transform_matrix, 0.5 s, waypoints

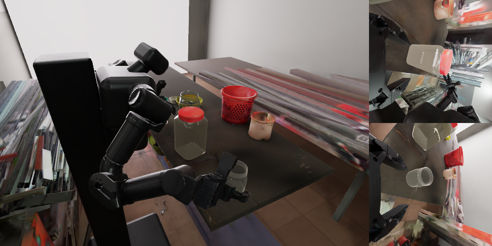R 265 -436 139, 75 31 -58, 38 -92 -1, 103. L 228 167 170, 18 -88 -45, -94 -29 20, 103. Camera -174 -873 762, 38 78 -50, 90 -43 1
right matrix: 0.544 0.380 0.748 0.265 0.214 -0.925 0.314 -0.436 0.811 -0.011 -0.585 0.139; gripper: 0.103
left matrix: 0.299 -0.938 0.175 0.228 -0.384 -0.286 -0.878 0.167 0.874 0.195 -0.445 0.170; gripper: 0.103

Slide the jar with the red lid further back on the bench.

left matrix: 0.420 -0.737 0.529 0.235 -0.333 -0.668 -0.666 0.111 0.844 0.103 -0.526 0.042
